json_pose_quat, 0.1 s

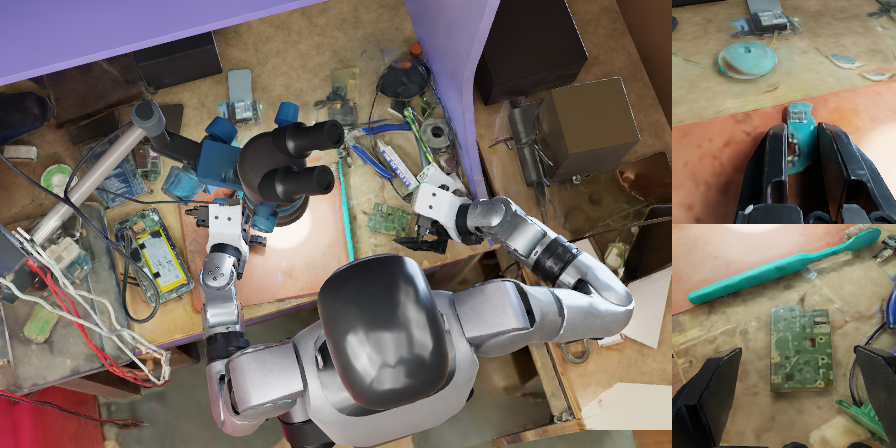R 207 -116 41, 38 66 -65, 86 -50 -1, 65. L 320 120 11, 84 -39 -38, -41 -91 3, 17. Camera -104 81 1288, 26 -7 -96, -27 -96 0
{"right": {"position": [0.207, -0.116, 0.041], "rotation": [0.213, -0.789, -0.450, -0.359], "gripper": 0.065}, "left": {"position": [0.320, 0.120, 0.011], "rotation": [0.129, 0.813, -0.168, 0.543], "gripper": 0.017}}

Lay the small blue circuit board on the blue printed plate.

{"right": {"rotation": [0.214, -0.790, -0.449, -0.359]}, "left": {"position": [0.320, 0.116, 0.009], "rotation": [0.132, 0.815, -0.171, 0.538], "gripper": 0.000}}
